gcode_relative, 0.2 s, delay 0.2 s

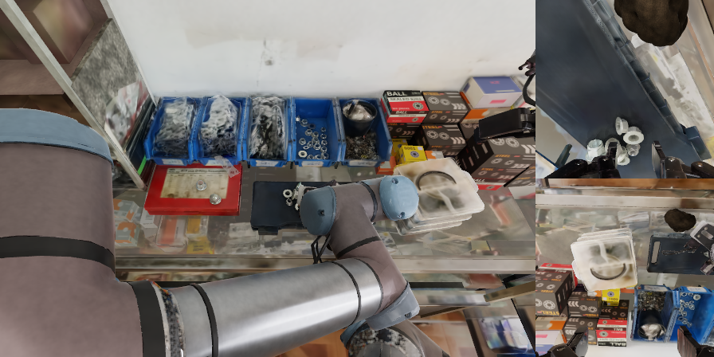R 372 -366 433, 49 -1 -87, -1 100 -2, 87. L 420 -93 96, 38 39 -84, -82 57 -10, 38. Camera 79 3 765, 54 1 -84, 1 -100 -1

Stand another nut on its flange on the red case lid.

T2 G91 G1 X2.1 Y2.2 Z-5.1 A0.0 B0.0 C0.0 S38.3
